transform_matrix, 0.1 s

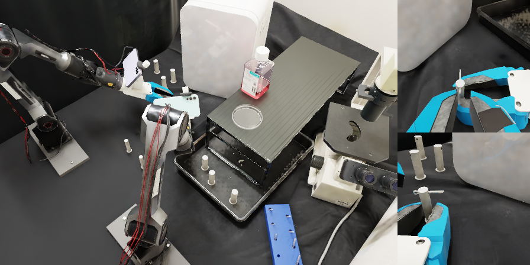R 423 79 18, 61 70 -37, 75 -66 -1, 20. L 394 90 77, 70 -46 -54, -54 -84 3, 13. Camera -108 -562 904, 44 44 -79, 71 -71 0
right matrix: 0.248 0.751 0.612 0.423 0.273 -0.660 0.700 0.079 0.930 -0.006 -0.368 0.018; gripper: 0.020
left matrix: 0.472 -0.536 0.700 0.394 -0.273 -0.844 -0.462 0.090 0.838 0.027 -0.545 0.077; gripper: 0.013

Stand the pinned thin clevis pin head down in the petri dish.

right matrix: 0.227 0.751 0.620 0.423 0.247 -0.660 0.709 0.078 0.942 -0.008 -0.336 0.027; gripper: 0.019
left matrix: 0.485 -0.521 0.703 0.382 -0.265 -0.853 -0.449 0.100 0.833 0.032 -0.552 0.086; gripper: 0.014
